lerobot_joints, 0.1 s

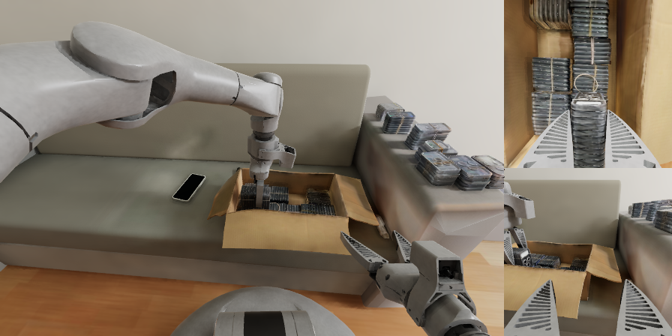R joints -126 7 8 -162 2 -18 8, 337 -269 179, 92 -2 -38, -2 -100 2, 119. L joints -51 3 118 -68 -43 49 -61, 542 -5 115, 0 3 -100, -99 11 0, 61. Base. Camera 43 24 629, 79 0 -61, -1 -100 -1
{"right_j1.pos": -126.1, "right_j2.pos": 6.7, "right_j3.pos": 8.1, "right_j4.pos": -162.0, "right_j5.pos": 2.1, "right_j6.pos": -18.0, "right_j7.pos": 8.3, "right_grip.pos": 99, "left_j1.pos": -50.9, "left_j2.pos": 3.0, "left_j3.pos": 117.7, "left_j4.pos": -67.6, "left_j5.pos": -42.8, "left_j6.pos": 48.6, "left_j7.pos": -61.2, "left_grip.pos": 51, "forward.pos": 0.0, "left.pos": 0.0, "turn_left.pos": 0.0}

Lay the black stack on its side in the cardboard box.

{"right_j1.pos": -126.1, "right_j2.pos": 6.7, "right_j3.pos": 8.1, "right_j4.pos": -162.0, "right_j5.pos": 2.1, "right_j6.pos": -18.0, "right_j7.pos": 8.3, "right_grip.pos": 99, "left_j1.pos": -50.9, "left_j2.pos": 3.4, "left_j3.pos": 117.7, "left_j4.pos": -68.5, "left_j5.pos": -42.8, "left_j6.pos": 48.6, "left_j7.pos": -60.7, "left_grip.pos": 75, "forward.pos": 0.0, "left.pos": 0.0, "turn_left.pos": 0.0}
